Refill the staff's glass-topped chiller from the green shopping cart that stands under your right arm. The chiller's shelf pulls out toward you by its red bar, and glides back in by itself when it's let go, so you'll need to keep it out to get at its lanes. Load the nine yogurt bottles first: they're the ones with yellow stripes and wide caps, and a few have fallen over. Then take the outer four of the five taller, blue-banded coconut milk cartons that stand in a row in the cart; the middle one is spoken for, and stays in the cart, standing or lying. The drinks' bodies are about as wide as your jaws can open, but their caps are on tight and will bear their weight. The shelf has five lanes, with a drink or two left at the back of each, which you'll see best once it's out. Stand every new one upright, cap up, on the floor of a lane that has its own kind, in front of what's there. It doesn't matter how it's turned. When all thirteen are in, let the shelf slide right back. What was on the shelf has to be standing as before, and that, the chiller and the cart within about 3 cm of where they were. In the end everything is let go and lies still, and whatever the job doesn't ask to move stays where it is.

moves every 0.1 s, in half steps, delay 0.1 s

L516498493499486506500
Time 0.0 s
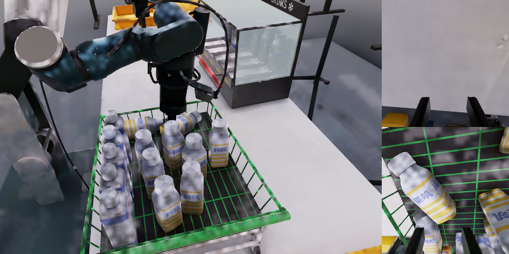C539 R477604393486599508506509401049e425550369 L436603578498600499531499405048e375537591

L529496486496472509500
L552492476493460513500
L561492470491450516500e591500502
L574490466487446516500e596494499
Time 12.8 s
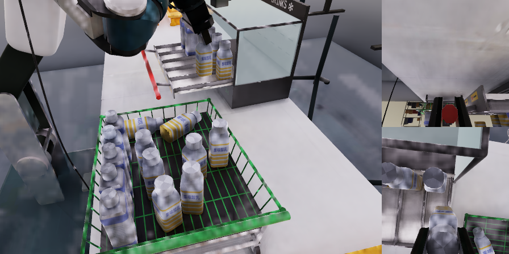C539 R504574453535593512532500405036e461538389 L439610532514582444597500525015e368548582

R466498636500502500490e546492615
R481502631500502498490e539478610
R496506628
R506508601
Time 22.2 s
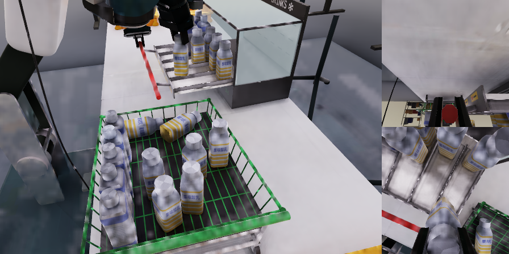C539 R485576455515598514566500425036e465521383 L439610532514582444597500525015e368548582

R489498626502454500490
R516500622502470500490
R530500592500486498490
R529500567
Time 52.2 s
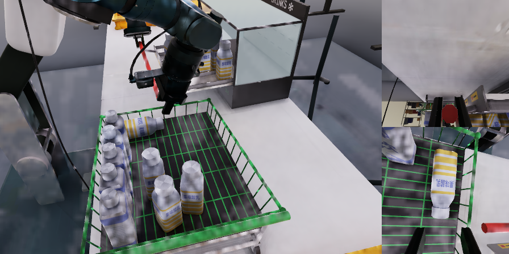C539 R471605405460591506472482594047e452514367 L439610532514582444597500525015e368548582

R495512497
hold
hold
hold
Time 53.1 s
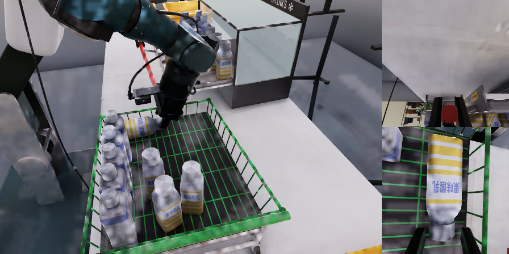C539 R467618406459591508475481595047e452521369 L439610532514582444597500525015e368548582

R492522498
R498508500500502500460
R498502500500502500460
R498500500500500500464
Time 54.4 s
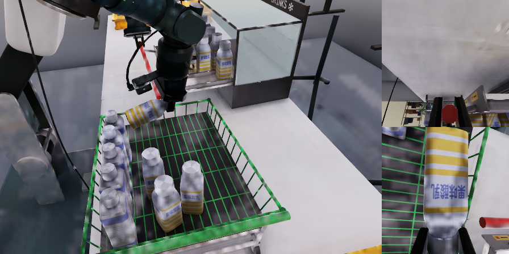C539 R475603411482598509458484589037e449509364 L439610532514582444597500525015e368548582

R547400550510438480490
R546404552512438482490
R535420558518442481490
R527432567525446477490
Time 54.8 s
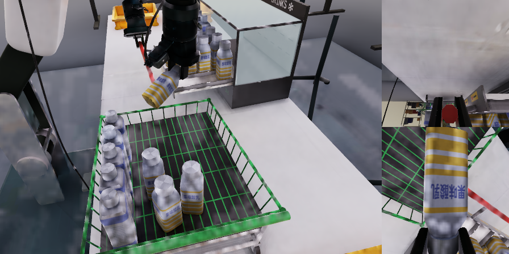C539 R483584421491599511422486560037e450503365 L439610532514582444597500525015e368548582

R513452568533450476490
R506464571539454477490e484500489
R494480568542458482490e484510487
R490488571546460485490
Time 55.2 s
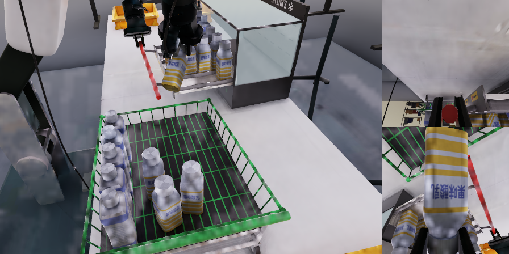C539 R486575435499594535403490524037e448501364 L439610532514582444597500525015e368548582

R483496572549462490490
R483500574551464492490
R483502574551466498490
R483500574553464503490
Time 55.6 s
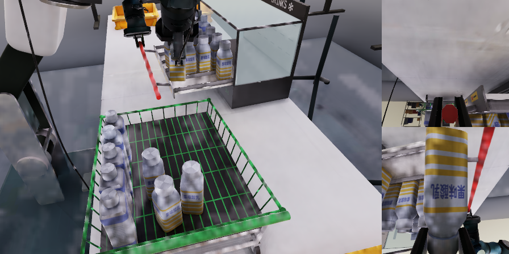C539 R482574449492579561400494495037e447506363 L439610532514582444597500525015e368548582

R483500572554464507490
R483500572551464508490
R488498559541472510490
R492494547531478508490
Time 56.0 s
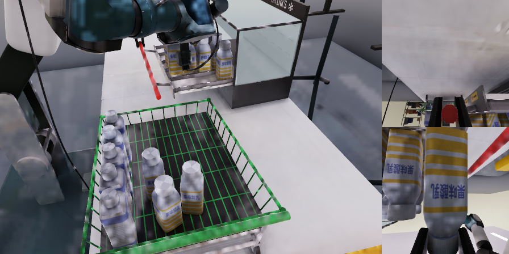C539 R477575464467548581407498464036e451528371 L439610532514582444597500525015e368548582

R499494524516488503490
R502496511
R502496502
hold
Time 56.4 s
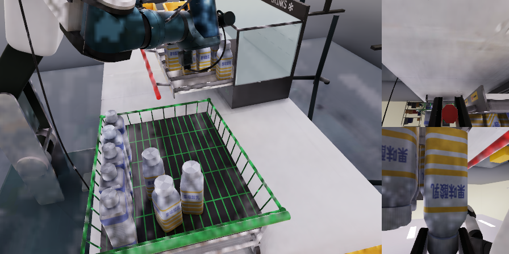C539 R477575469460539583410500457036e454535377 L439610532514582444597500525015e368548582

hold
R504516503
R505534503
R504538503
R502530502
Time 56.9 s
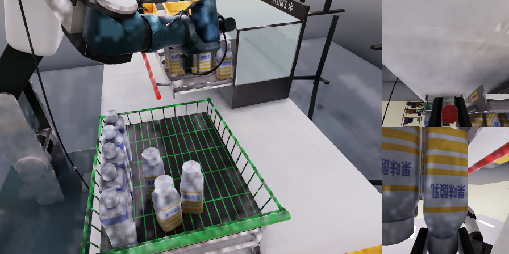C539 R477579469460539583410500457036e454537378 L439610532514582444597500525015e368548582

R500520500
R500514500
R500506500500502500514
R498500500500500500507
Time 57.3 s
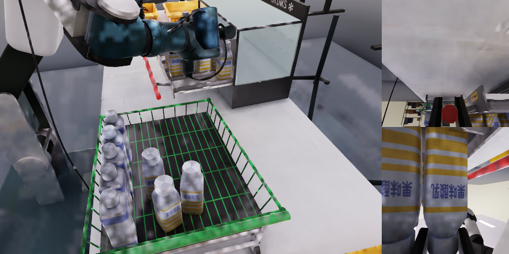C539 R478582469460539583410500457036e454539380 L439610532514582444597500525015e368548582

R498498498500500500506
R502500498
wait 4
R509486477498500500500
R517474457496500497500
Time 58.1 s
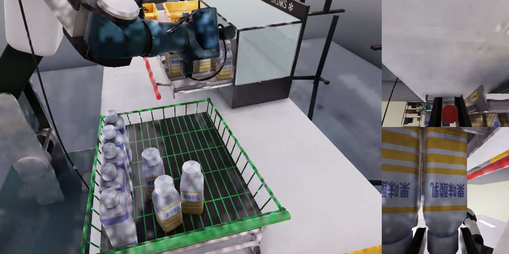C539 R478582469460539583410500457044e453538378 L439610532514582444597500525015e368548582

R520476422474502487500
R515484399455502479500
R507490393446502475500
R502498400442502472500
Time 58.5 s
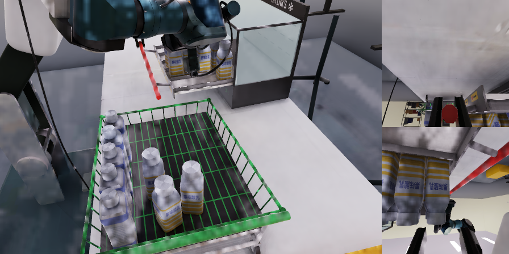C539 R481578455465555576409500458044e452527371 L439610532514582444597500525015e368548582

R496502397442502472500
R494502391442502474500
R492504380442504476504
R489502375446506477500
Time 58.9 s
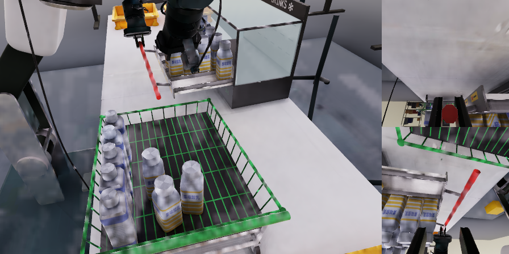C539 R481578433481587546408500461044e447507363 L439610532514582444597500525015e368548582

R486502371451506482500
R480502369456506485500
R478502369464510488500
R473502370469510492500
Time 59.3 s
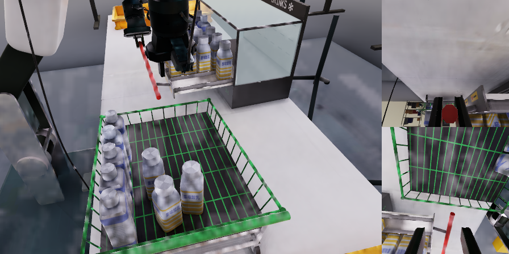C539 R479578404498600509406501466047e437488360 L439610532514582444597500525015e368548582

R474502368473510494500
R471502370473510494500
R474500368473512494500e478438528
R471500370475512495500e486448528
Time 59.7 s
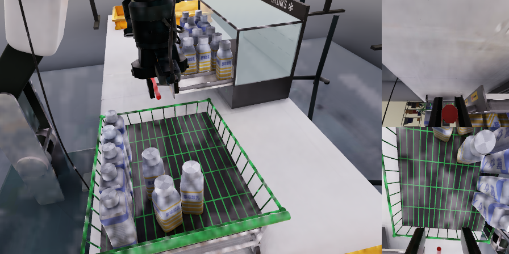C539 R475578378504599490404501472047e429474363 L439610532514582444597500525015e368548582

R473506372471510494500
R472514378470510496500
R476528416476508497500
R483538445478506498500
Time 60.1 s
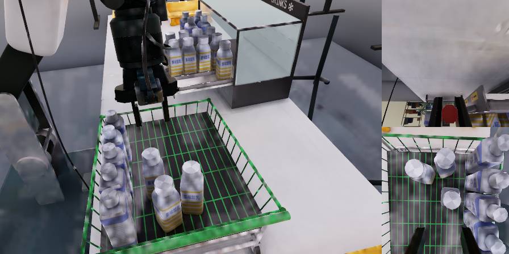C539 R471580353508595470402501479047e428469366 L439610532514582444597500525015e368548582

R488528479490502500500
R491512496
R496502499
R496500497
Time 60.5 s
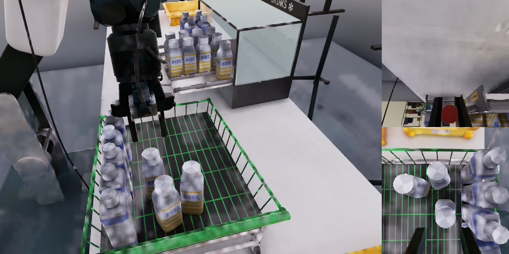C539 R469584349508593464402501480047e430472364 L439610532514582444597500525015e368548582

R496500497
R496500497
hold
hold
hold
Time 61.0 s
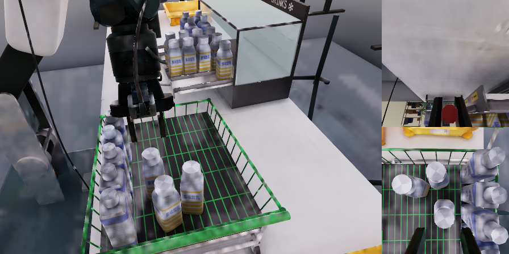C539 R469584349508593464402501481047e430472364 L439610532514582444597500525015e368548582

R500526492
R501552484
R499560485
R500556488
R499538494
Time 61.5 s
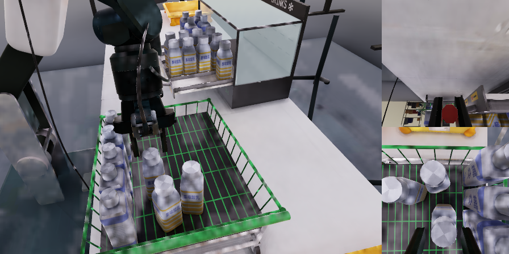C539 R469593346508593463402501480047e432479361 L439610532514582444597500525015e368548582

R498522498
R500508498500500500460
R500502500500500500460
R500500500500500500465
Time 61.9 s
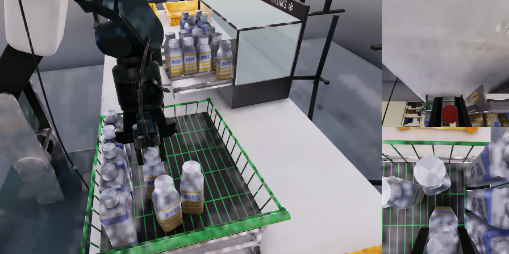C539 R469597345508593464402500480036e433483360 L439610532514582444597500525015e368548582

R500500500500500500465
R500500500500500500465
hold
R503478505
R508456512500496500490
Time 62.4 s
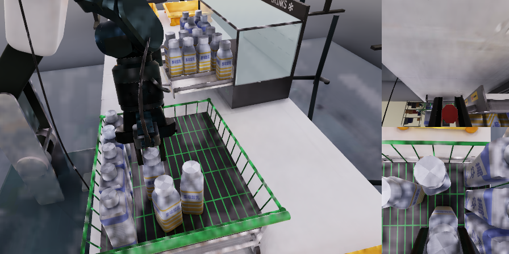C539 R469597345507593464402500481036e433483360 L439610532514582444597500525015e368548582

R530448545498474500490
R544454576500458500490
R555466603502446498490
R559472610501440496490
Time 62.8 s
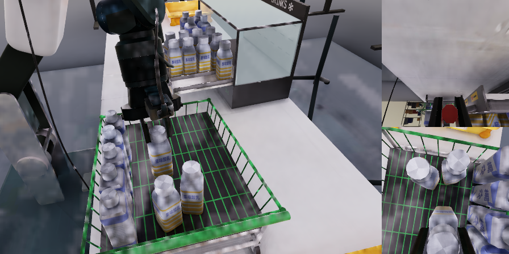C539 R474588356514593465408499460036e432478362 L439610532514582444597500525015e368548582

R561476621502436498490
R559476622502436498490
R561476623502438498490
R559478620502438498490
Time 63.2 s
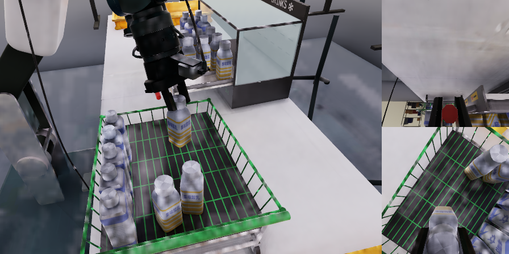C539 R486583379528593475436499424036e434483361 L439610532514582444597500525015e368548582

R561476623503438496490
R559476622503438496490
R559476622502440498490
R559474622502440498490
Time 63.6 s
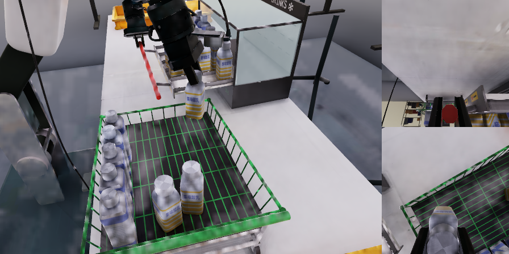C539 R497580403535593490477499403036e441497360 L439610532514582444597500525015e368548582

R556474626505440497490
R552474627505444497490
R529480620502460498490e560572555
R511482615502472500490e557564563
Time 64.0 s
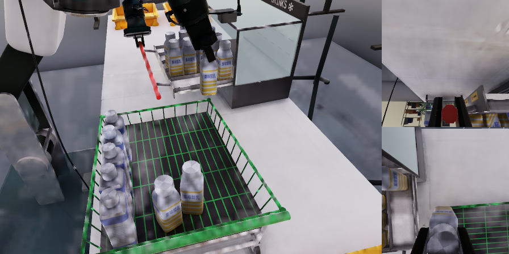C539 R507576427536593506517499402036e452512368 L439610532514582444597500525015e368548582

R503490615502484500490
R505498615
R507504595
R514504572
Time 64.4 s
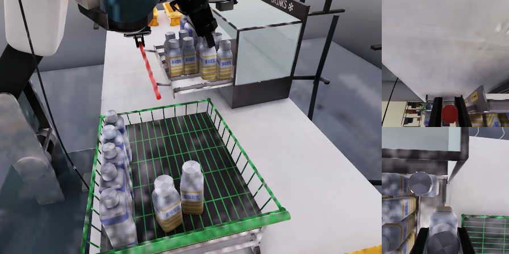C539 R508575449535593510527500404036e463523382 L439610532514582444597500525015e368548582

R511502535
R503498513
hold
hold
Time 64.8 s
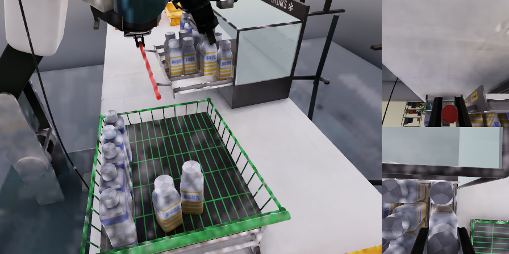C539 R509576456535593510527500404036e467526389 L439610532514582444597500525015e368548582

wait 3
R504518503502502498490
R505536503
R500542500
R498534498
R498522500
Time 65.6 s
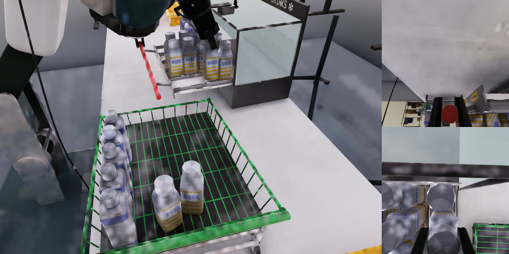C539 R510581456536593511526501403036e466528389 L439610532514582444597500525015e368548582

R498516500
R500508502500498500514
R498504500500498500508
R498502500500500500506
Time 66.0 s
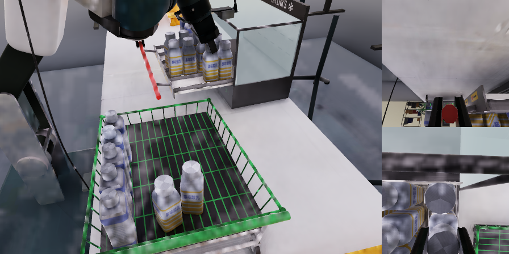C539 R510584456536593511526501403040e466529389 L439610532514582444597500525015e368548582

hold
hold
R496502499
hold
hold
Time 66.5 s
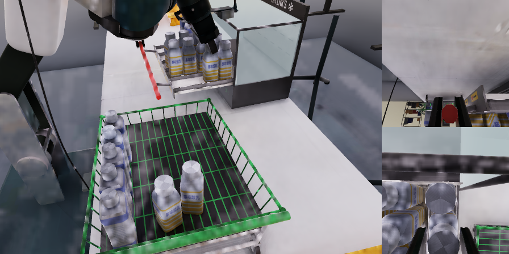C539 R510584456537592511526501403044e466529389 L439610532514582444597500525015e368548582

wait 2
R493472496
R487444493
R486424471500502498500
R481424443500506498500
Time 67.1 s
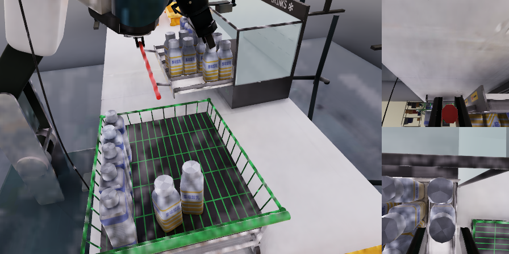C539 R508577454535593510526501403044e465525386 L439610532514582444597500525015e368548582

R483450403500512498500
R484478376500516498500
R481500363498518502505
R481506363498514502505
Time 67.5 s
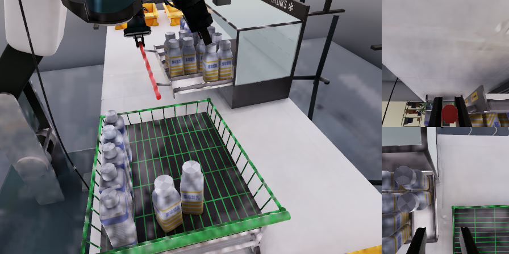C539 R504569434537593507517501402044e455513371 L439610532514582444597500525015e368548582

R481510363497512504500
R479510361497512505500
R479512361497510505500
R481512355494510507500
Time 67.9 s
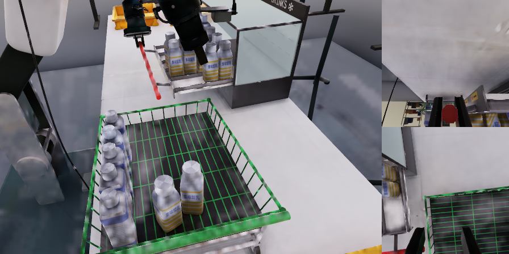C539 R500571408534594506510502401048e438490361 L439610532514582444597500525015e368548582

R477514352494510509500e471392543
R478514357496510507500e478436528
R478514357497512505500
R479512361499512506500
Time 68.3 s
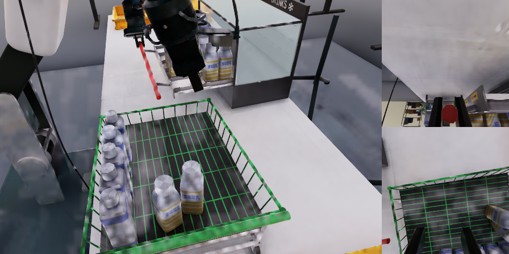C539 R495573383530596503506501400048e431470367 L439610532514582444597500525015e368548582

R483510364499510506500
R482512366501510506500
R483520372501510506500
R486524377499510506500
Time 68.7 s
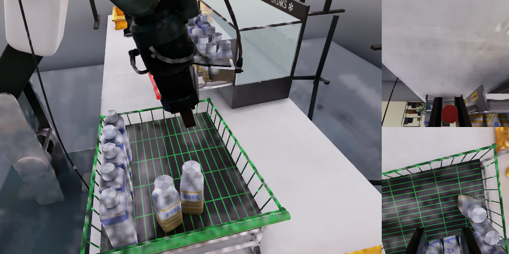C539 R490577351524597500499500400048e428473363 L439610532514582444597500525015e368548582

R492536417499510504500
R500546451500508502500
R504532482
R501510494
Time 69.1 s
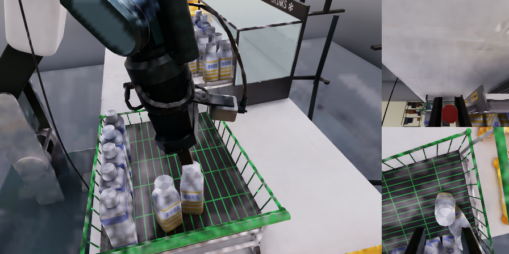C539 R489584336521598499493500400048e430482360 L439610532514582444597500525015e368548582

hold
hold
R507524497
R511550498
R508560500
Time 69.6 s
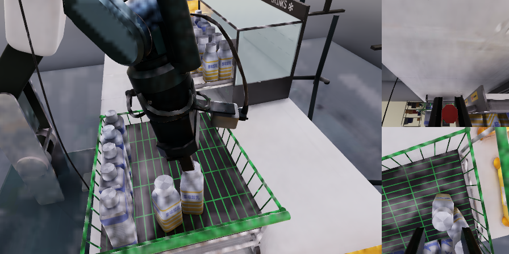C539 R490588336521598498493500400048e432485359 L439610532514582444597500525015e368548582

R506554499
R504536499
R502522500
R503508496500500500460
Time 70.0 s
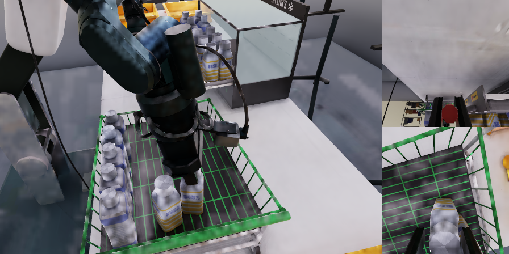C539 R491597336521598499493500400048e434492358 L439610532514582444597500525015e368548582

R500502498500500500460
R500498498500500500465
R500498500500500500465
R500498500500500500465
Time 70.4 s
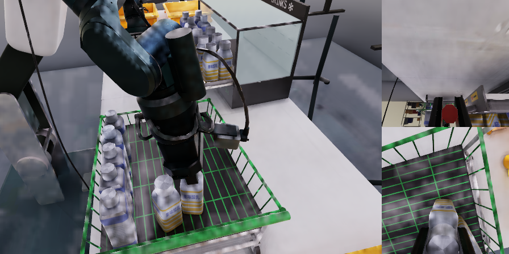C539 R491597336521598499493500400036e435492358 L439610532514582444597500525015e368548582

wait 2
R502478500
R501456504
R508446538500496498490
R510452573500494498490
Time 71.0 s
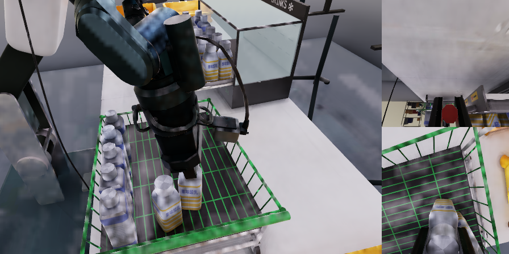C539 R490592337520598499493500400036e433488358 L439610532514582444597500525015e368548582

R513462607500490498490
R512468619500488498490
R513474627500486498490
R511478627500488500490
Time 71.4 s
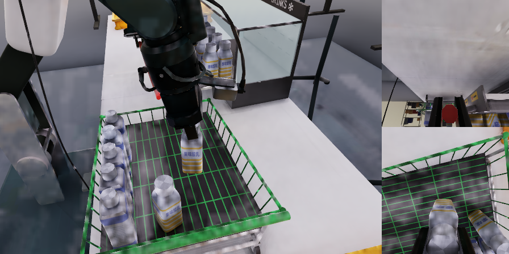C539 R492585358521598500498500400036e431481360 L439610532514582444597500525015e368548582

R510478629500488500490
R510478631502486498490
R512476631502486498490
R512476631502488498490
